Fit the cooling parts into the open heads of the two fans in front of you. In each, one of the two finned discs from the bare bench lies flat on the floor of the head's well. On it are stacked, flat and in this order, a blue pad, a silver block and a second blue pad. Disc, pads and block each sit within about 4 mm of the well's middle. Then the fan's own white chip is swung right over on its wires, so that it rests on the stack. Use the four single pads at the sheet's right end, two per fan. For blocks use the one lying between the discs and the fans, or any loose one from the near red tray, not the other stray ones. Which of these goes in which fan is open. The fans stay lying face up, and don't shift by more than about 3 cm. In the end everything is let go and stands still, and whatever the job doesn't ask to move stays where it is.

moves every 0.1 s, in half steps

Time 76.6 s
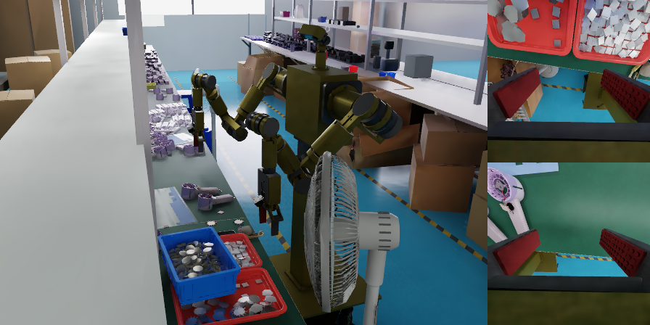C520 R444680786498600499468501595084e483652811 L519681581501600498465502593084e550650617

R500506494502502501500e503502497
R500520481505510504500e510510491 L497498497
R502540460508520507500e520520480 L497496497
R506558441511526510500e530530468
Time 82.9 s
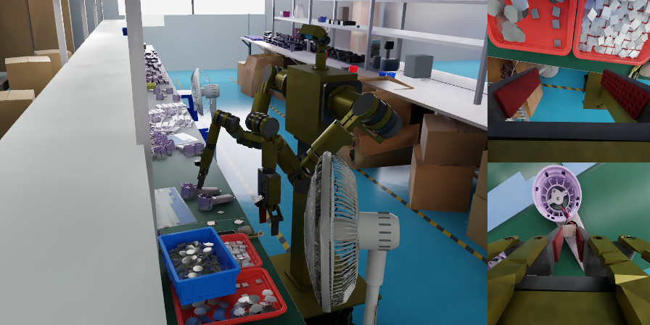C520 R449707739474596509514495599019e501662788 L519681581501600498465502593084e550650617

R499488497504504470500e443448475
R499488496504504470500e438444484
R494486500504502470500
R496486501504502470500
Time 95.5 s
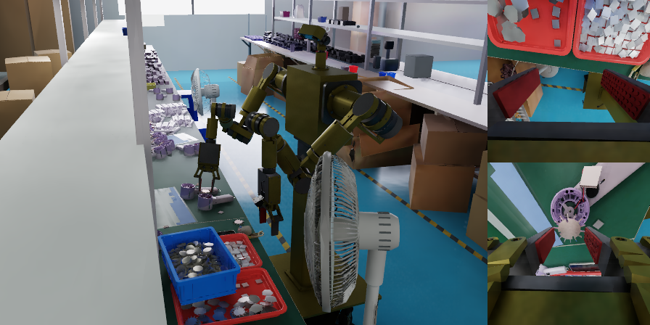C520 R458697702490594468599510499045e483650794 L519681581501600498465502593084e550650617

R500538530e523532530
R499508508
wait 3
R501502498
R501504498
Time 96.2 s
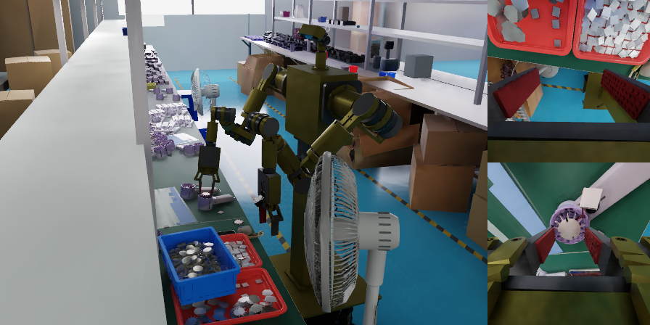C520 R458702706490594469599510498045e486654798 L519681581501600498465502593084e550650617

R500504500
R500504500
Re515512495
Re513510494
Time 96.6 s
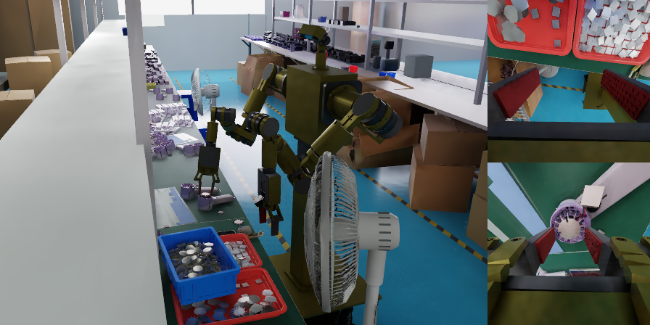C520 R458702706490594468599511499045e487655797 L519681581501600498465502593084e550650617

R503502497
hold
hold
R500500500499500502514
R500500500499500502513
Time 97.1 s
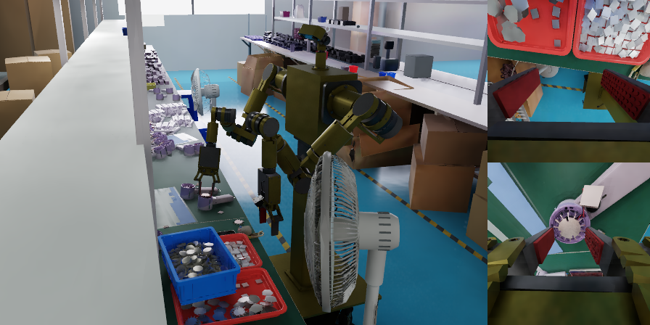C520 R458703706489594468599511498051e488656797 L519681581501600498465502593084e550650617

R500500500500500500510
hold
hold
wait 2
R502486501
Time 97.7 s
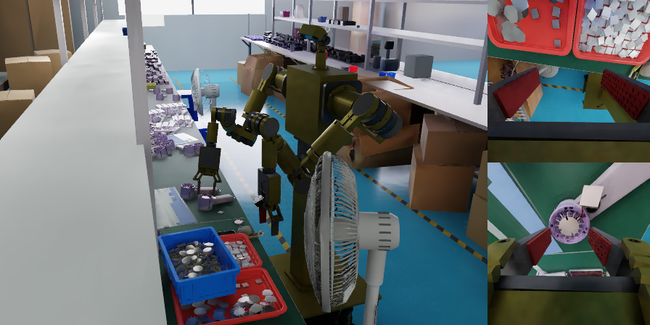C520 R458703706489594468599511498057e488655796 L519681581501600498465502593084e550650617

R504470501
R522454480503492499500
R541442462505484498500
R547444451506480496500
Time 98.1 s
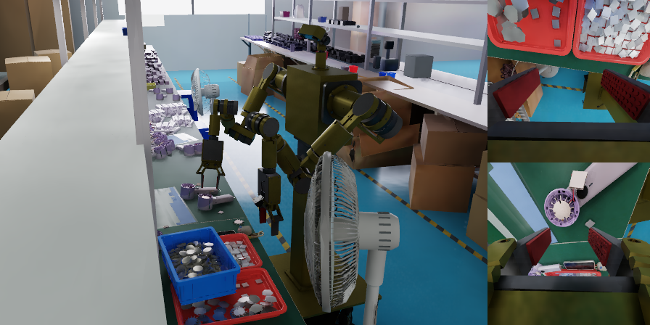C520 R464693701493595470599509506057e486651789 L519681581501600498465502593084e550650617

R546450449506480496500
R526470469503490499500
R508490490
hold
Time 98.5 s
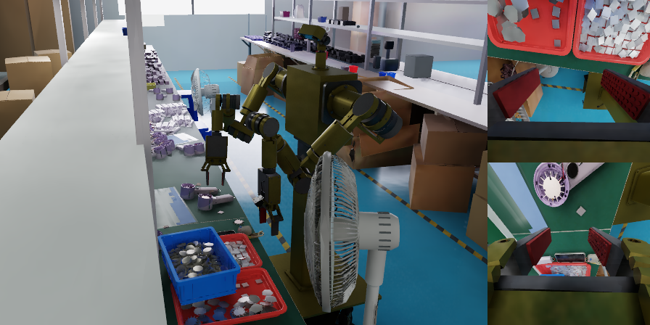C520 R469687695496596471599508513057e485646781 L519681581501600498465502593084e550650617

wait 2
R508508490501498498500e501500496
R527530465501492496500e508498484
R551556440502486494500e513496469
R574576424505482493500e520494456
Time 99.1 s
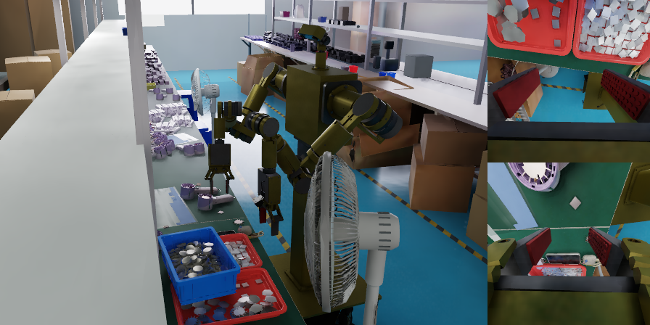C520 R476696687501596472598505520057e486645778 L519681581501600498465502593084e550650617

R581586421506482494500e525490447
R579586428506482496500e527488448
R570578442503484497500e524488456
R552562457503488499500e521490465
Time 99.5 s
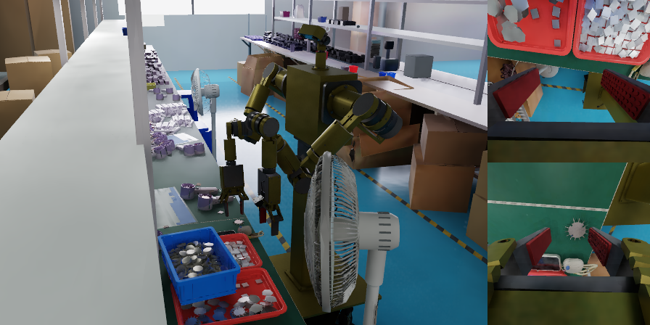C520 R491713673507597476595501531057e491643768 L519681581501600498465502593084e550650617

R530538477503492499500e513492475
R512514491e506496489
hold
hold
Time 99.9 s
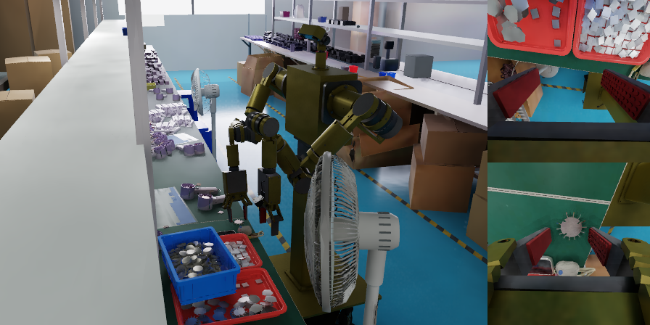C520 R494717671508597477594500534057e493643766 L519681581501600498465502593084e550650617

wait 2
R501500498
R503502499
R504504499e523518495
R504504499e528522493
R508502496
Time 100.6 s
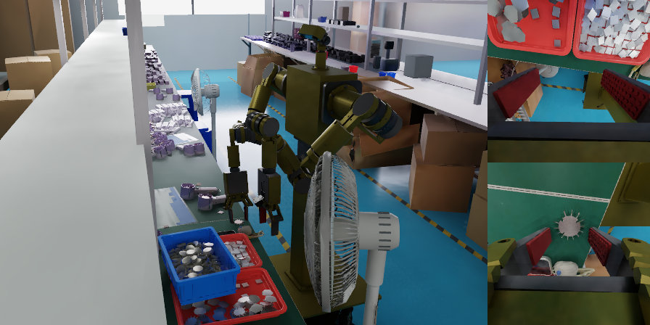C520 R495717670508597477594500534057e496645765 L519681581501600498465502593084e550650617

R503504499
R500504500
R500504500
R500504500e514510497
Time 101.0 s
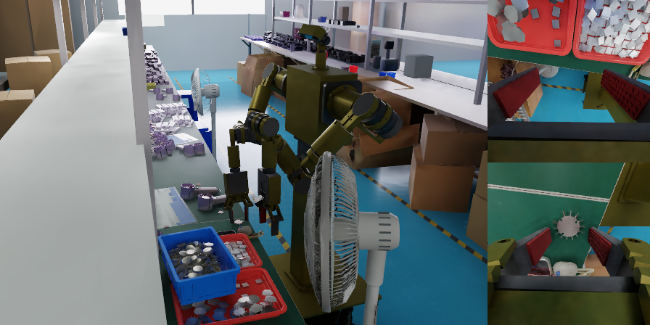C520 R495718670508597477594500534057e497645765 L519681581501600498465502593084e550650617

R500504500e516510497
R504504499
hold
R500502500
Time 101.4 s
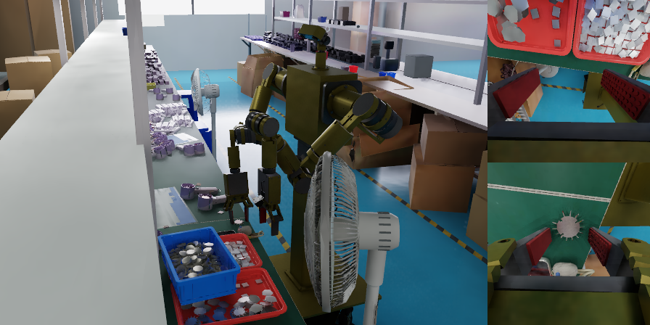C520 R495719670508597477594500534057e498647765 L519681581501600498465502593084e550650617

R500502500
R500504500
R500504500
R500504500
hold
R500504500
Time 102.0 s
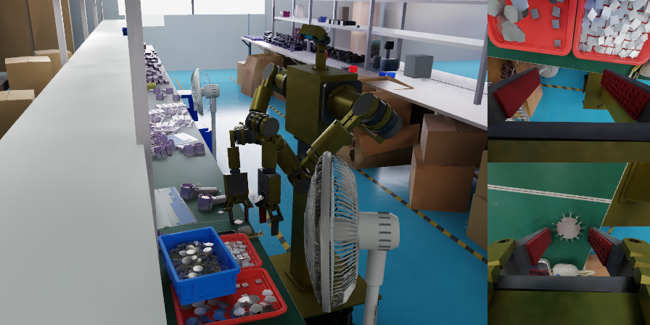C520 R495719670508597477594500534057e498647765 L519681581501600498465502593084e550650617

R500500500
R500500500
hold
R500500500
R499496502
hold
R500502500
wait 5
R500500500500500500495
R500500500500500500495
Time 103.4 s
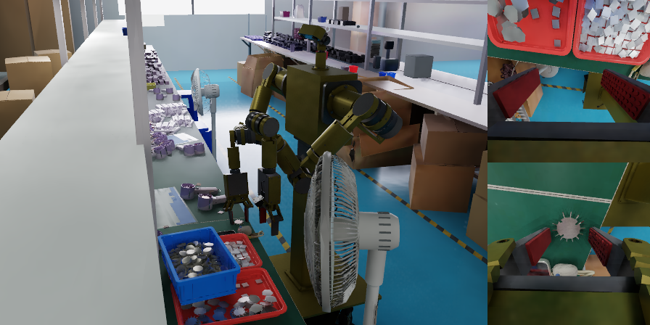C520 R495719670508597477594500534056e499647765 L519681581501600498465502593084e550650617

R500500500500500500495
R500500500500500500494
R500500500500500500495
R500500500500500500494
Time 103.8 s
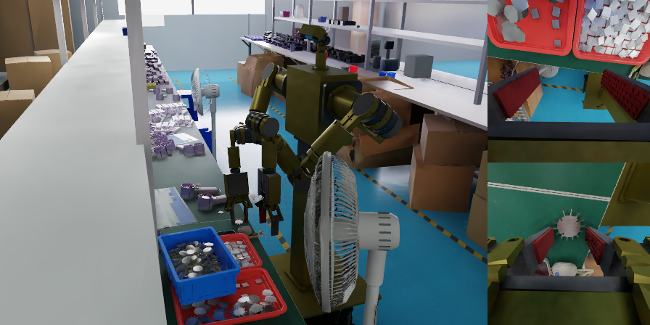C520 R495719670509597476594500535048e499647764 L519681581501600498465502593084e550650617

R500500500500500500494
R500500500500500500495
R500500500500500500494
R498502499500500500495
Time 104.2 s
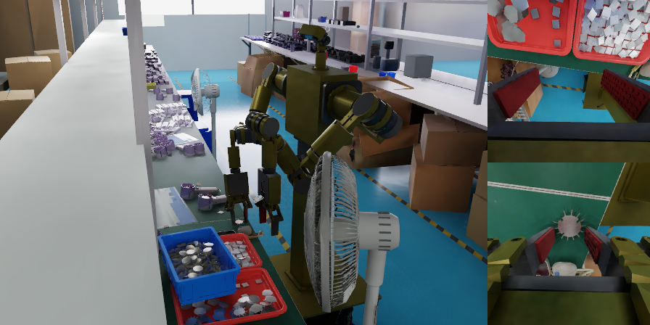C520 R495718670509597476594500534045e499647764 L519681581501600498465502593084e550650617

R500502500500500500495
R500500500500500500507
hold
hold
